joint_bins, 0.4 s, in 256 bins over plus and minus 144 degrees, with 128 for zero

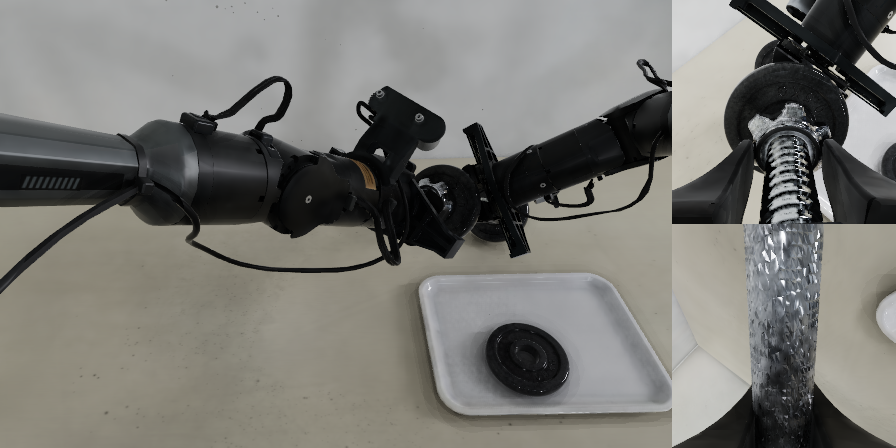R joints -2 123 -83 65 62 20, 449 -148 115, 18 77 -61, -79 -25 -55, 22. L joints -46 113 -77 -3 2 11, 392 -104 175, 57 -60 -57, -77 -63 -10, 42. Camera 7 -10 487, 75 0 -66, -2 -100 -2

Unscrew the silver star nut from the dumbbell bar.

128 128 128 128 128 128 0 129 128 127 74 131 78 97
